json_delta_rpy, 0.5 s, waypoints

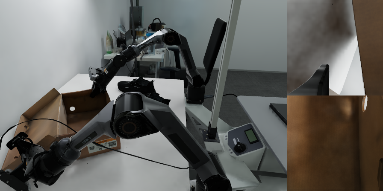R 512 -115 101, 61 25 -75, 49 -87 11, 9. L 564 273 93, 72 -56 -40, 52 6 85, 100. Camera 121 661 552, 14 -86 -48, -99 -16 0

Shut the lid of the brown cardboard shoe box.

{"right": {"position": {"x": 0.0, "y": 0.0, "z": -0.1}, "grip": 0.00}, "left": {"position": {"x": 31.6, "y": -13.4, "z": 13.8}, "rotation": {"roll": 4.5, "pitch": -4.0, "yaw": 0.8}}}
